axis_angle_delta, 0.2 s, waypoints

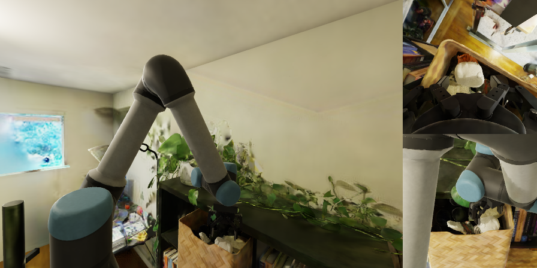R 462 -75 -42, -10 -4 -99, -54 84 2, 85. Camera -78 -440 413, 73 69 -5, 69 -72 3

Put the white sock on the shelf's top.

position: -0.2 -0.1 -1.6; rotation: -0.25 0.88 0.41 0.2; gripper: 8.5
